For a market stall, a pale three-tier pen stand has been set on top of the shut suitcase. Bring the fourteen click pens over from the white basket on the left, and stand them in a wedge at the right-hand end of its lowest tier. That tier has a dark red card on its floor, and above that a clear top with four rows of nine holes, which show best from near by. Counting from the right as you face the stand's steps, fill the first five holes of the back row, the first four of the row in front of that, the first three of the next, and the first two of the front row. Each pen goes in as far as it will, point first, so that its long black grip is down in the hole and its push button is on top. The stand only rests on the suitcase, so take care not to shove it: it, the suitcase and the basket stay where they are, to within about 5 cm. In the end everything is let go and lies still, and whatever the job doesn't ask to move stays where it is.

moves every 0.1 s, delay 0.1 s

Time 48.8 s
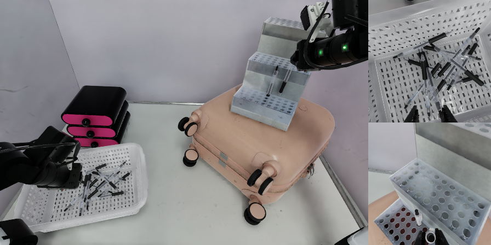C541 R578564386489554584599498514009 L424642346503586552600499496022

R496498508502497502492 L496502504501497502500
R496498508502497502492 L496502503501497502500
R496498508502497502492 L496502503501497502500
R496499507 L496502503501497502500
R496501505 L496502503
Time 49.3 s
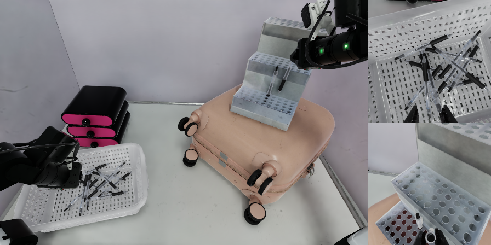C541 R577563388487552585599499516009 L423642347502585553600499498022

R497503503 L497502502
R499502501 L498502501
hold
hold
hold
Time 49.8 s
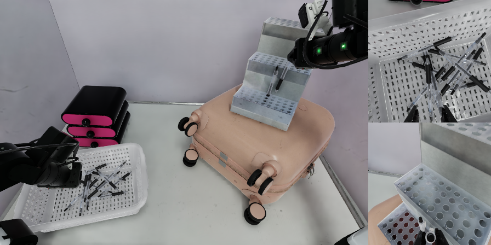C541 R576564389485552584598500518009 L422643348500585553600501499022

hold
R500500499 L500505503500499500508
R500500499499501499492 L498510507500497500508
R499503499 L497519513501495500505
R498506498498501498492 L497525518501495499500
R498512498 L499527522502496499500
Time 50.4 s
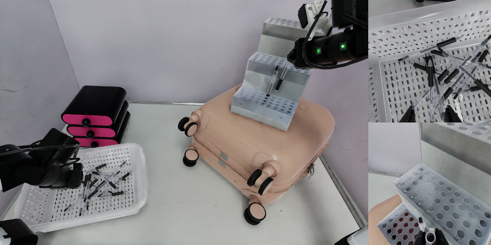C541 R576564389485552584598500518009 L421648350496585552600502504030

R500518499498501498492 L502524524503499498500
R499522499 L505518523504501497500
R500515497 L507513521505503497500
R502508495504501500492 L509509517504504497500
R503505496505501500492 L509507514503505497500
